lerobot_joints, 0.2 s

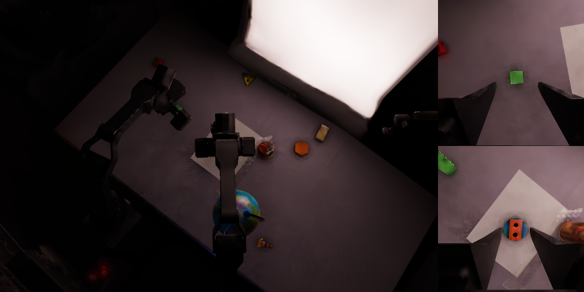R joints 42 142 129 -58 0 0, 415 121 50, 25 22 -94, 67 -74 0, 50. L joints 15 108 77 -42 7 20, 403 338 59, 32 -4 -95, -11 -99 0, 75. Camera 118 -104 1297, 22 18 -96, 65 -76 0
{"right_j1.pos": 41.9, "right_j2.pos": 141.5, "right_j3.pos": 128.5, "right_j4.pos": -57.8, "right_j5.pos": 0.0, "right_j6.pos": 0.0, "right_grip.pos": 58, "left_j1.pos": 14.9, "left_j2.pos": 107.7, "left_j3.pos": 77.0, "left_j4.pos": -41.9, "left_j5.pos": 6.8, "left_j6.pos": 20.4, "left_grip.pos": 87}

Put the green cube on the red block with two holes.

{"right_j1.pos": 41.9, "right_j2.pos": 139.4, "right_j3.pos": 127.0, "right_j4.pos": -58.6, "right_j5.pos": 0.0, "right_j6.pos": 0.0, "right_grip.pos": 58, "left_j1.pos": 14.9, "left_j2.pos": 107.7, "left_j3.pos": 77.0, "left_j4.pos": -41.9, "left_j5.pos": 6.8, "left_j6.pos": 20.4, "left_grip.pos": 87}
